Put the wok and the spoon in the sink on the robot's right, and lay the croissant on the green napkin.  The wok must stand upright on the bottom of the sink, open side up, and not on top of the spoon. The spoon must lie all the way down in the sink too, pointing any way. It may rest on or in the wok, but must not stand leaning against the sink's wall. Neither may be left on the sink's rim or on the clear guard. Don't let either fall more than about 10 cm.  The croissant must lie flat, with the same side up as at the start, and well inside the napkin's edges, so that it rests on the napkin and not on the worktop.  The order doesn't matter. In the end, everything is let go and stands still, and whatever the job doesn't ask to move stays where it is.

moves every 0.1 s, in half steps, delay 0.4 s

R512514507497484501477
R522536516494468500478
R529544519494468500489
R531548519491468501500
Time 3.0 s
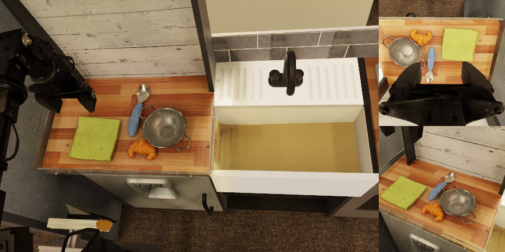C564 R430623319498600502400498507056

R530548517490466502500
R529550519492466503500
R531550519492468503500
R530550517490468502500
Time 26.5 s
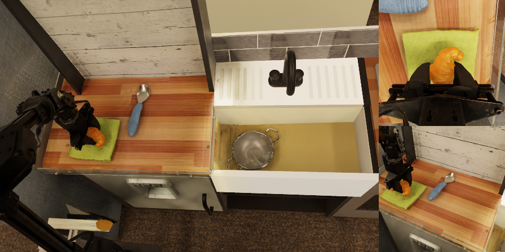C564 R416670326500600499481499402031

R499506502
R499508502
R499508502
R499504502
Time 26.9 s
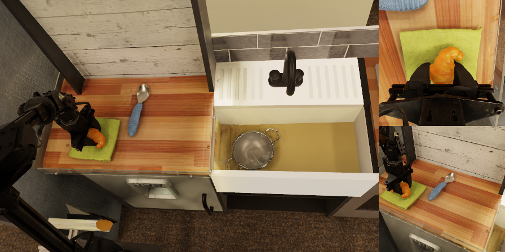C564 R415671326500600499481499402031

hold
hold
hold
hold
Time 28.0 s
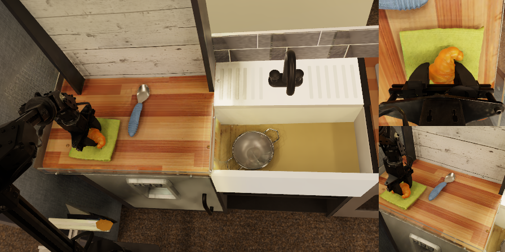C564 R415672326500600499481499402033

R500472500
R502446501
R506446502500514500500
R505452509504526502500
R514468508502532501500
R519476512500536500500
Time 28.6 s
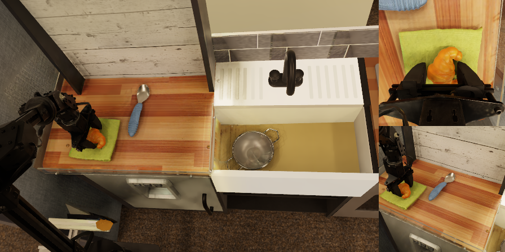C564 R415671326501600498481498402043

R527480513500538500500
R529484514500536500500
R529488514500536500500
R531490515500538500500
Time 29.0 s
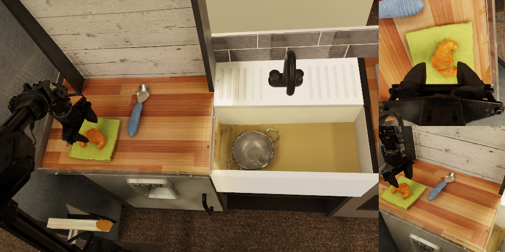C564 R416664327501600499465500406043

R531494513500538500500
R531498513500538500500
R530500512497536501500
R529502514497536501500
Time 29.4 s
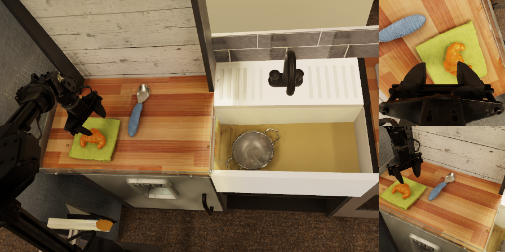C564 R420661330501600500442500418043

R530508510497538501500
R530510510498538499500
R528510512498538499500
R528510512498536499500
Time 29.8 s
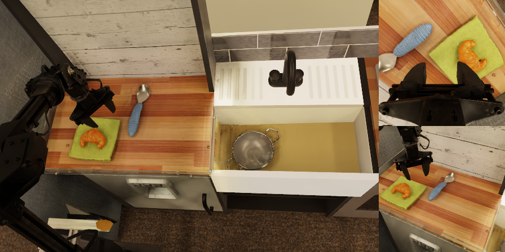C564 R425660333500600502423501436043

R530512512497536501500
R530512512497536501500
R528514512498538499500
R526514511500538500500
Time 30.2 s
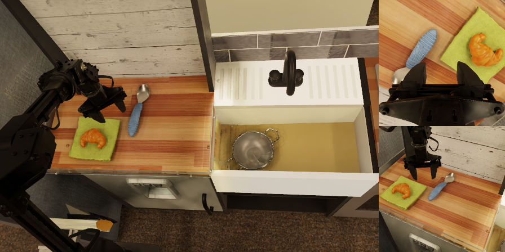C564 R430662335500600501409501459043

R527514509498534499500
R524514510500530500500
R518512510500522500500
R515512506500518500500
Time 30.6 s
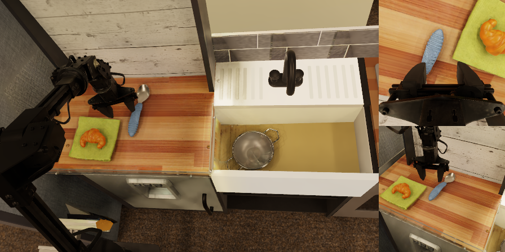C564 R434664338500600500401500484043

R513512505500516500500
R514514504500516500500
R513514505500516500500
R511512505500514500500
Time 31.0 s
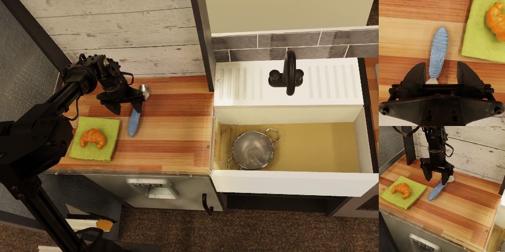C564 R437666339500600500400500501043

R509506504500508500500
R506502500
R506500500
R506500500
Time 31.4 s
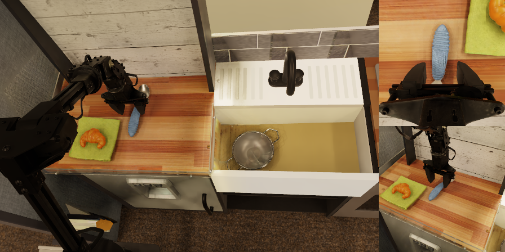C564 R439669340500600499401500511043

R506500500
R504500500
hold
hold
hold
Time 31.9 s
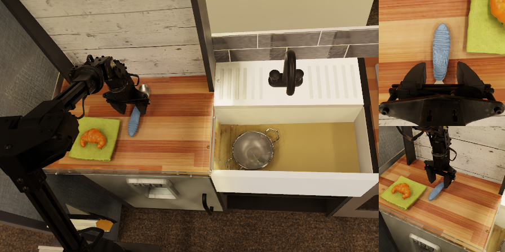C564 R439669340500600499401500513043

R501508503
R502516505
R502514505
R499512502
R499514502
R500516500
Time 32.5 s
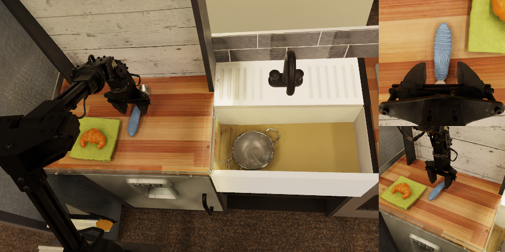C564 R440670340500600499401500514043

R501516498
R499512497
R499506497
hold
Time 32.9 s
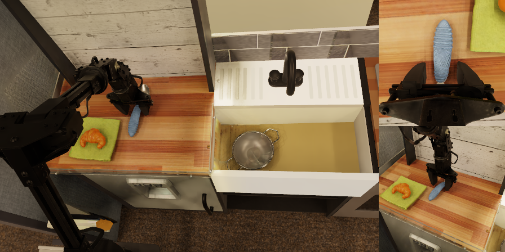C564 R440673341500600500401500514043

hold
hold
R501502498500500500464
R500500500500500500464
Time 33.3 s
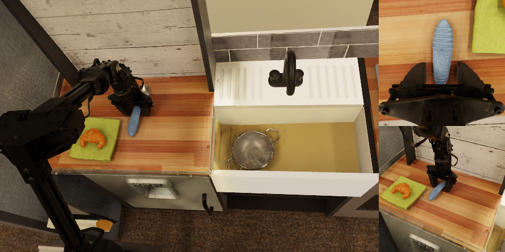C564 R440674341500600500401500515043

R498500499500500500478
R498500499500500500488
R500500500500500500488
R500500500500500500488
R503482499
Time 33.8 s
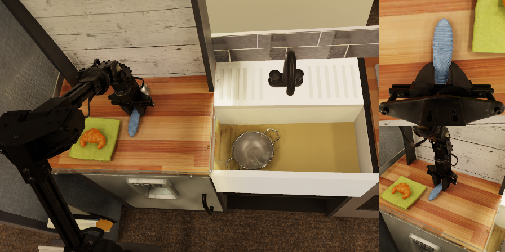C564 R440674342500600500401500515020

R505462498
R509446495
R510428496
R507452499
R504478502
R501492498
R501492498
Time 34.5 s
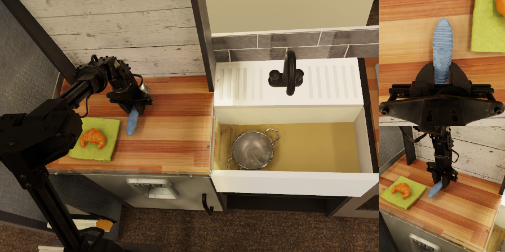C564 R440671340500600498401501515020

R501494498
R501494498
R502494501
R502494501
hold
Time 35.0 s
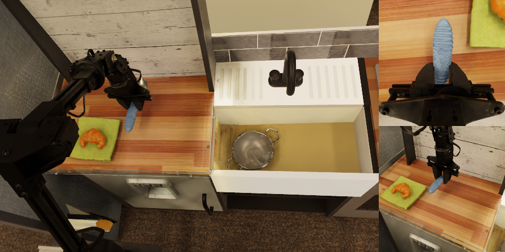C564 R441665340501600499401501516020

hold
hold
hold
R528496490500506500490
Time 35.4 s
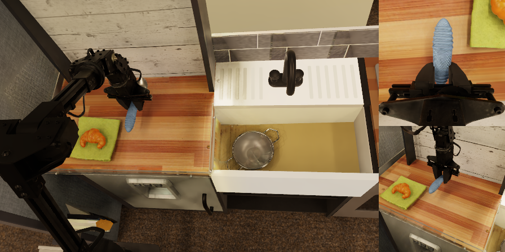C564 R441665340501600499401501516020

R555490482500514500490
R557490483500516500490
R557494478500516500490
R559496473499516497490
R569494470499520497490
R547496481500514500490
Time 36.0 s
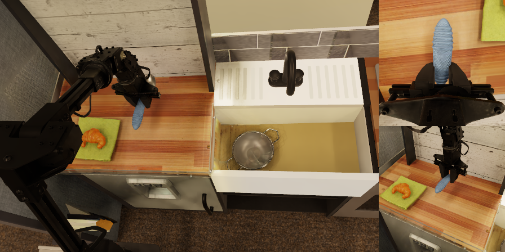C564 R447663340501600501402501519020

R548500479500512500490
R559502473499514497490
R569500470499520497490
R550500480501514498490
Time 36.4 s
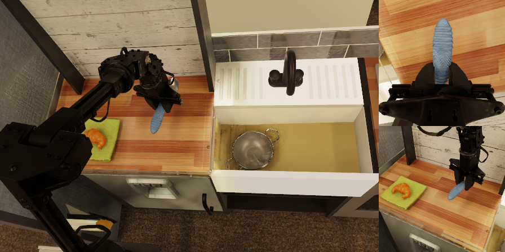C564 R460661336501600501405501533020

R547504481501512498490
R559508477499514497490
R572510474499518497490
R552512480498514499490
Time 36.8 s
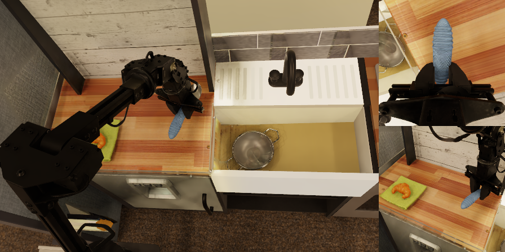C564 R471661331501600501409501543020

R548516483498512499490
R560522480498514499490
R570526477499518497490
R549522481498514499490
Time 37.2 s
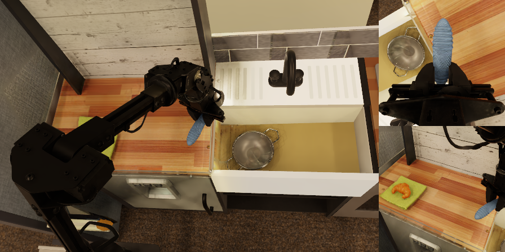C564 R482660326502600501414502552020

R546526484498512499490
R558532485499514497490
R569536481499518497490
R550530484500512500490
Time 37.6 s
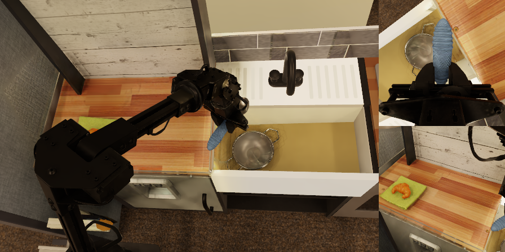C564 R493663323503600500420502560020

R548532490500512500490
R555540493501516498490
R562548487499518497490
R542538487498512499490
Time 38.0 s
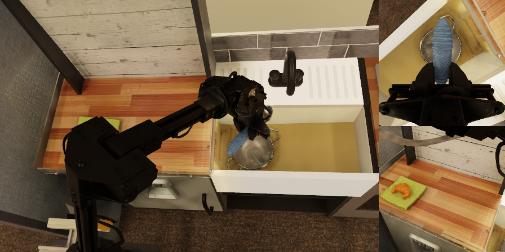C564 R502666320503600500426503567020

R542540494500506500490
R551548497
R557558493
R537546489
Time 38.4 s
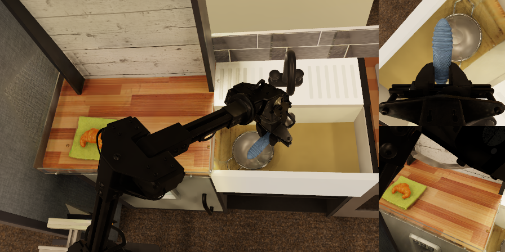C564 R514672318504600500432503573020

R533548494
R537554500
R536558498
R529554493
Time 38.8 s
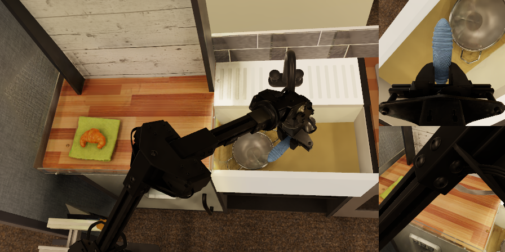C564 R524679318506600501434503575020

R516536494
R506532496
R503534499
R501536498
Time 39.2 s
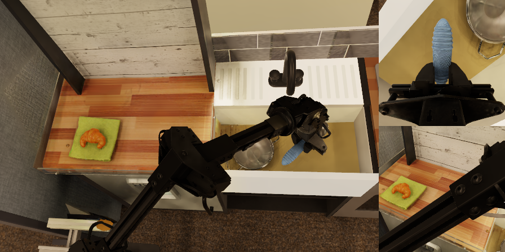C564 R532687319507600501434504575020

R502534496
R502528496
R500526496
R502526496
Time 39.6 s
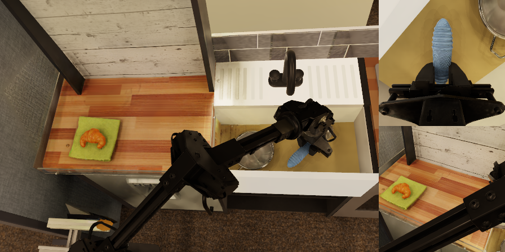C564 R535691319507600501434504575020

R502526496
R500524496
R498518495
R498512495
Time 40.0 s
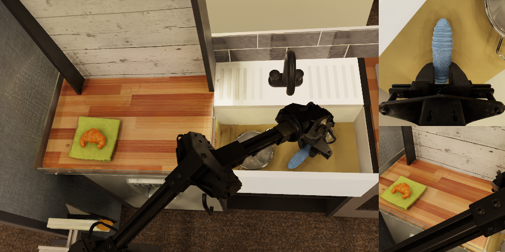C564 R536695319507600501434504575020

R497510497
R497510497
R497510497
R497508497
